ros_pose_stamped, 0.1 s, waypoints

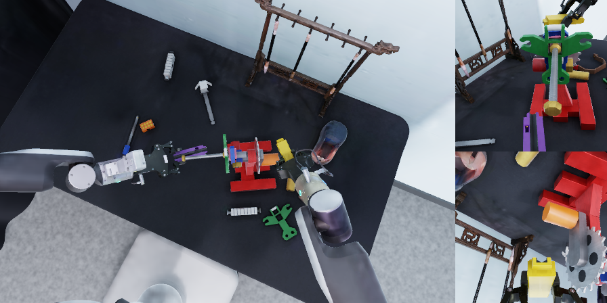R 558 -140 207, 46 42 -78, -78 61 -13, 26. L 438 121 126, 67 -59 -45, -71 -69 -16, 28. Camera 321 -96 1029, 21 11 -97, 48 -88 0
right_pose: {position: {x: 0.5582, y: -0.1398, z: 0.2068}, orientation: {x: -0.431, y: 0.839, z: 0.087, w: 0.321}}
right_gripper: {position: 0.0259}
left_pose: {position: {x: 0.4376, y: 0.1213, z: 0.1265}, orientation: {x: 0.767, y: -0.370, z: 0.505, w: 0.139}}
left_gripper: {position: 0.0283}

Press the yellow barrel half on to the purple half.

right_pose: {position: {x: 0.4852, y: -0.1073, z: 0.2531}, orientation: {x: -0.627, y: 0.691, z: 0.094, w: 0.346}}
right_gripper: {position: 0.0000}
left_pose: {position: {x: 0.4376, y: 0.0857, z: 0.1840}, orientation: {x: 0.709, y: -0.451, z: 0.520, w: 0.156}}
left_gripper: {position: 0.0000}
